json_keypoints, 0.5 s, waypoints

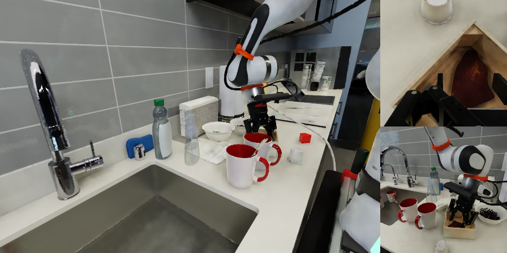R 338 -233 203, -38 22 -90, 44 90 3, 68. Camera 94 462 519, 64 -69 -33, -74 -67 -4
{"arm": {"points": [384.1, -258.7, 310.7, 318.8, -271.8, 201.7, 357.5, -193.3, 204.3]}}

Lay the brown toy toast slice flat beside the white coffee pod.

{"arm": {"points": [381.7, -248.3, 302.5, 316.4, -260.7, 193.5, 354.7, -183.0, 196.3]}}
